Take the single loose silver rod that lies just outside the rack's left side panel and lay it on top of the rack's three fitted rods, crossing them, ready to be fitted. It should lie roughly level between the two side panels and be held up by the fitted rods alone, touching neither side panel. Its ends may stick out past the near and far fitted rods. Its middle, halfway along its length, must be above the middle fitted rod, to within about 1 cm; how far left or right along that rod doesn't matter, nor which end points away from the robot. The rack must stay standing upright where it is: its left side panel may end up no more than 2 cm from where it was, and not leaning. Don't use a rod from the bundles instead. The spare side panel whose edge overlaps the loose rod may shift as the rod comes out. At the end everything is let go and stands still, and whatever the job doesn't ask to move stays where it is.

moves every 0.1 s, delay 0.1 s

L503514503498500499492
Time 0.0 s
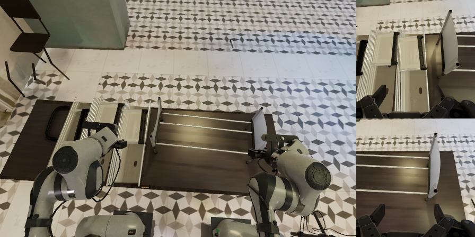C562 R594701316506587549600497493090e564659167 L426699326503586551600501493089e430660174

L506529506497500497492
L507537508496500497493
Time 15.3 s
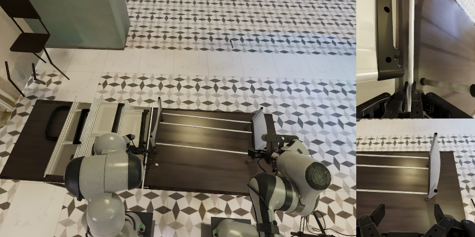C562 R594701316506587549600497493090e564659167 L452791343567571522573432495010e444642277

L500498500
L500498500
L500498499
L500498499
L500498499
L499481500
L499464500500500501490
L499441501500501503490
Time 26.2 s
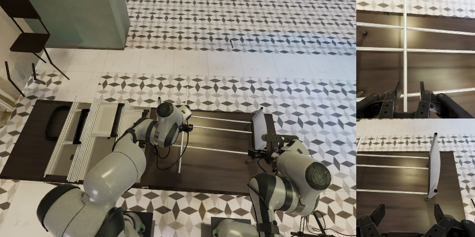C562 R594701316506587549600497493090e564659167 L508737356525595519597477489038e439631246

L499505502
L499505502
L499505502
L499505502
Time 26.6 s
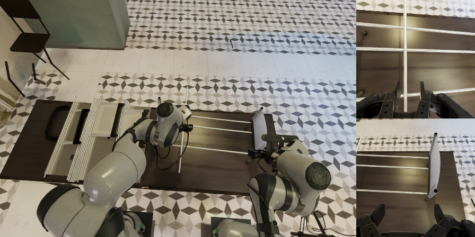C562 R594701316506587549600497493090e564659167 L508737356525595519597477489038e439631246

L500504502
L501503501
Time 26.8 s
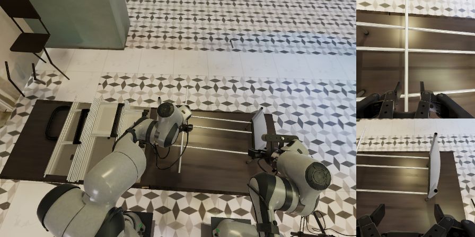C562 R594701316506587549600497493090e564659167 L508738356524595519597478490038e439631247

L502502501
L502501501
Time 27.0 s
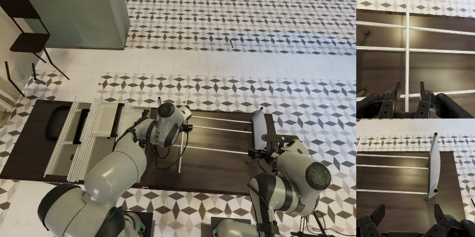C562 R594701316506587549600497493090e564659167 L507738356523595519597478491038e439632247

L502500502
L502500502
L502500502
L502500502
L502500502
L502499502
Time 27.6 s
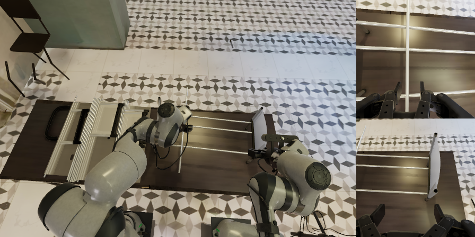C562 R594701316506587549600497493090e564659167 L507738356523595519597478491038e439632247

L502499502
L502499502
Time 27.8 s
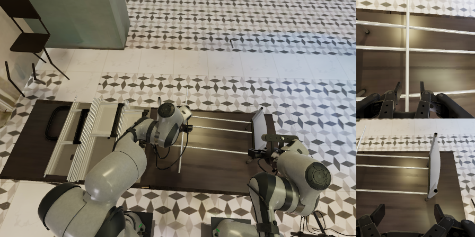C562 R594701316506587549600497493090e564659167 L507739356523596519597478491038e439632247

L502499502
L502499502
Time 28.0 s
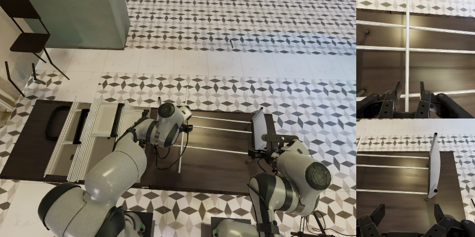C562 R594701316506587549600497493090e564659167 L508739356523596519597478491038e439632247

L502499502
L502499502
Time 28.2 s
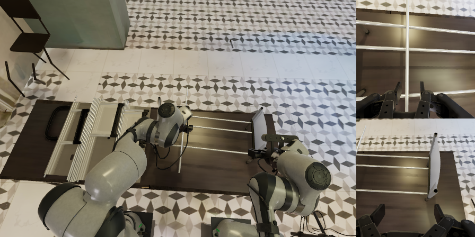C562 R594701316506587549600497493090e564659167 L508739356523596519597478491038e439632247

L501499502
L501499502
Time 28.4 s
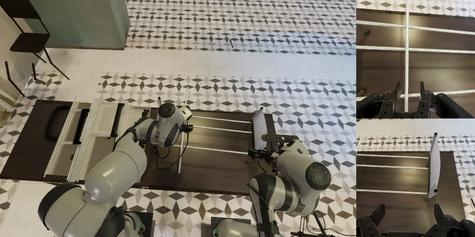C562 R594701316506587549600497493090e564659167 L508738356523595519597478491038e439632247

hold
hold
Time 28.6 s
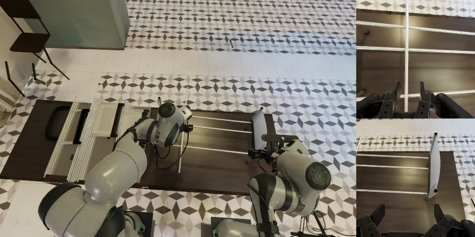C562 R594701316506587549600497493090e564659167 L508738356523595519597478491038e439632247

hold
hold
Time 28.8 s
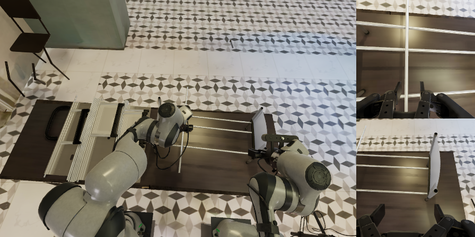C562 R594701316506587549600497493090e564659167 L508738356523595519597478491038e439632247

done
